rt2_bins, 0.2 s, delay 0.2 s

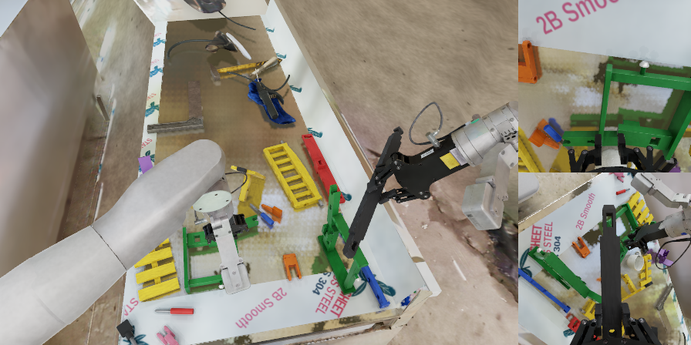R 443 -186 267, 16 64 -76, 42 65 63, 24. L 517 80 72, 21 -8 -97, -15 98 -12, 20. Camera 121 71 694, 68 -10 -73, -15 -99 0

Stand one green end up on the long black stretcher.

0 128 128 128 128 128 128 255 128 125 126 134 128 122 183
